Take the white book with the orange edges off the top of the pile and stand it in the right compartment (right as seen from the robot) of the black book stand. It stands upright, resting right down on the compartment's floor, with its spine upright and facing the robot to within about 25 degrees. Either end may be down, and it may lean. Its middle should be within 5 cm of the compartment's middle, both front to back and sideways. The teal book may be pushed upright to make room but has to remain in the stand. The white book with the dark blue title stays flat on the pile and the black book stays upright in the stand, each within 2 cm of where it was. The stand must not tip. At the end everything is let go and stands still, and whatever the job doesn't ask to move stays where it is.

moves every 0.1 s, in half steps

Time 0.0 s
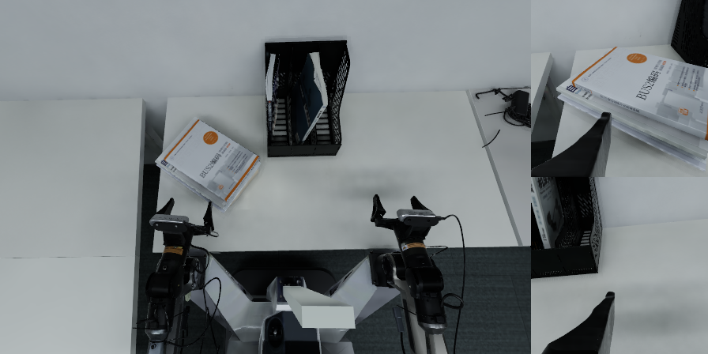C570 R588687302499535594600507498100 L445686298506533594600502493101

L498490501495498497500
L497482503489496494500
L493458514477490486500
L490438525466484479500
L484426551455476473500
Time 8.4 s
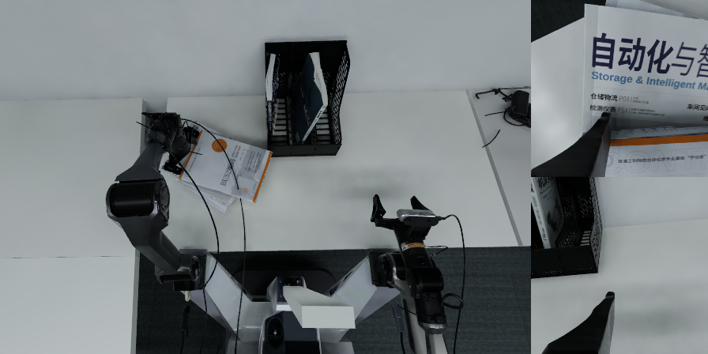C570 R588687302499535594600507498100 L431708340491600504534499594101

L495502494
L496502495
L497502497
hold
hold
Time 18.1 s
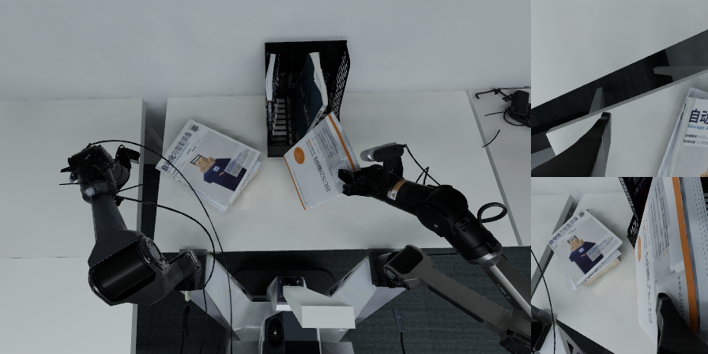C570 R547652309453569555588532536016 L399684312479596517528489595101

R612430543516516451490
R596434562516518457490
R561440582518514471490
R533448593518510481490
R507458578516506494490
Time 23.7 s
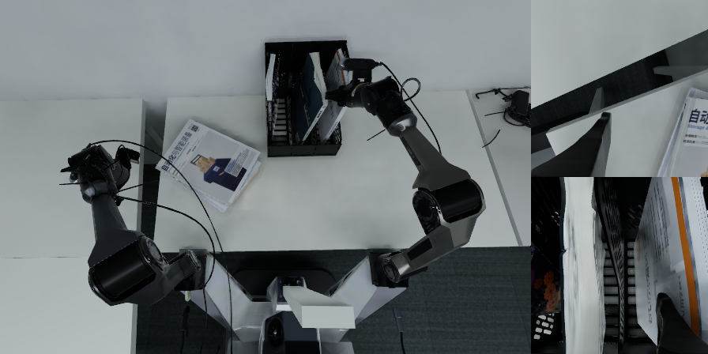C570 R554670375489581557599511504016 L399684312479596517528489595101

R503506497
R503506497
R502506499
R502504499
R502504499
R500504500
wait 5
R501502502
hold
R503502500500500500514
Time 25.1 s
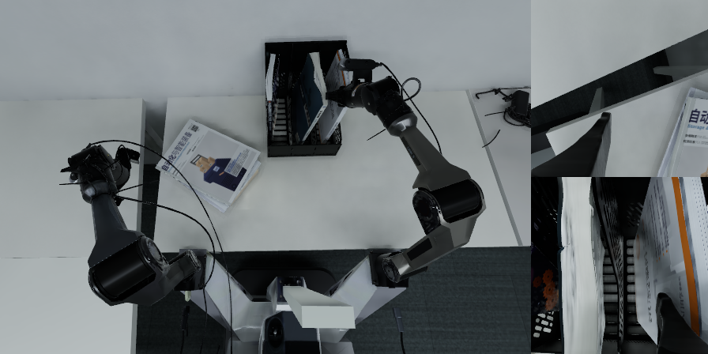C570 R554670374489582556599510504017 L399684312479596517528489595101

R504502502
R504500502502500499512
R498498501
R498490494504498502508
R499480487506498500507
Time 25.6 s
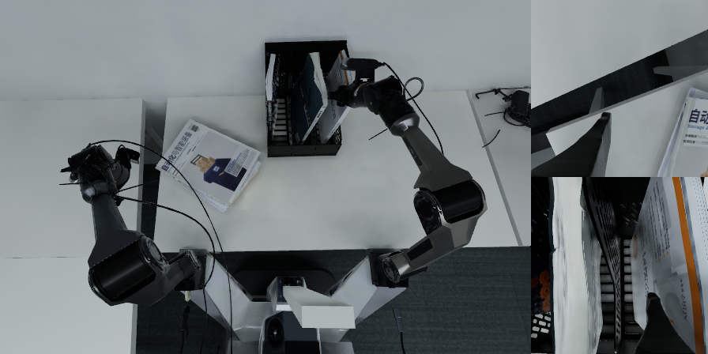C570 R555669374490582556599510503034 L399684312479596517528489595101

R502468472508498501500
R503460460508498501500
R505454451508496501500
R504448446510496499500
R509448437511492501500
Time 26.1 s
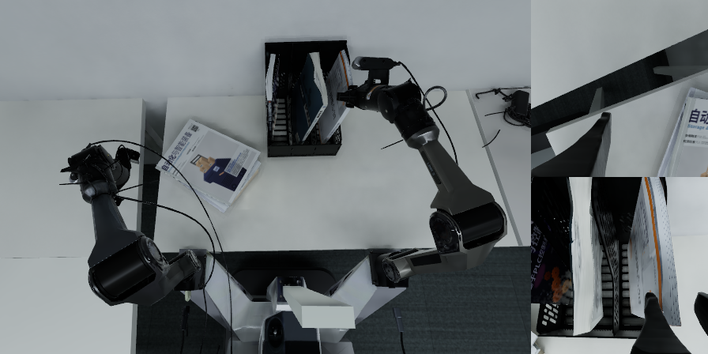C570 R559658366489578562599511503036 L399684312479596517528489595101

R512450431513490499500
R514460434513486499500
R513468438514484501500
R507482454510486502500
R502488469508488503500
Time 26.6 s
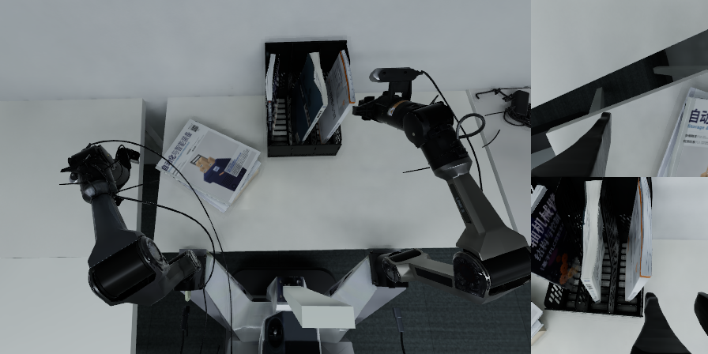C570 R563649353486573567599510511036 L399684312479596517528489595101

R495496486507492502500
R492502497505494503500
R490504501
R490504504
R490504504
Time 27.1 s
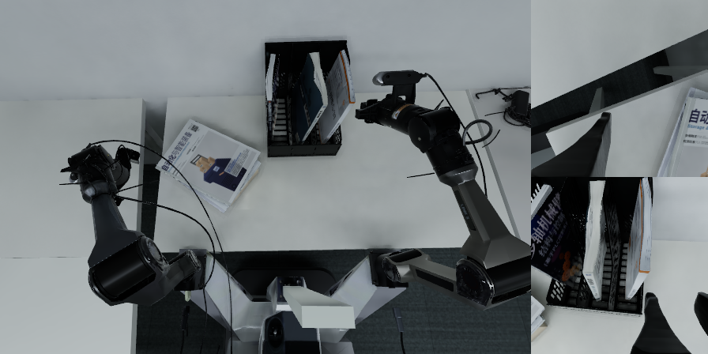C570 R564648351484571568599510513036 L399684312479596517528489595101

R490504504
R491504502
R493502501
R494500500
hold
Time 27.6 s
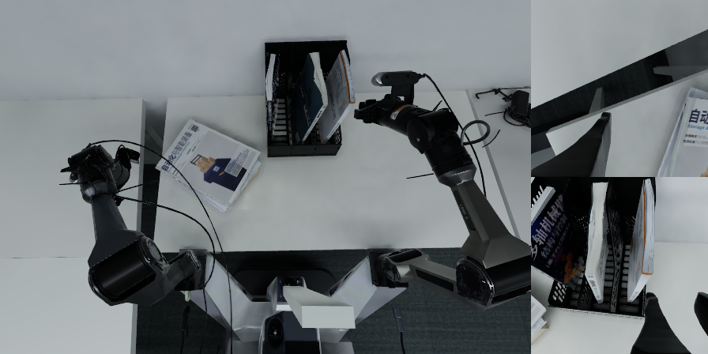C570 R563648352482570569598511514036 L399684312479596517528489595101

hold
hold
hold
hold
hold
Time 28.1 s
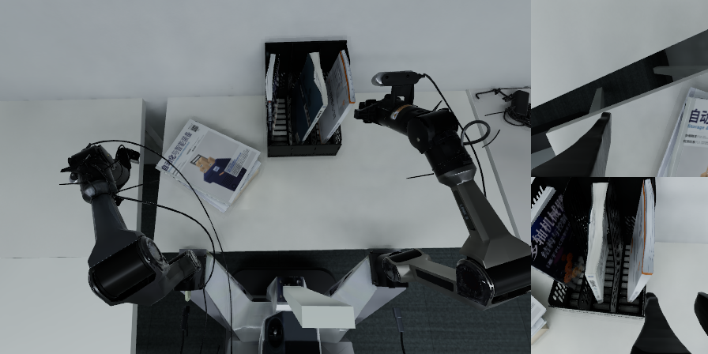C570 R563648352482570569598511514036 L399684312479596517528489595101

hold
hold
hold
hold
hold
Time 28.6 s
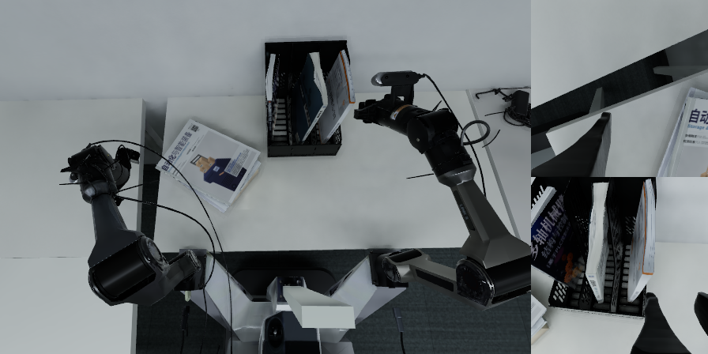C570 R563648352482570569598511514036 L399684312479596517528489595101

done
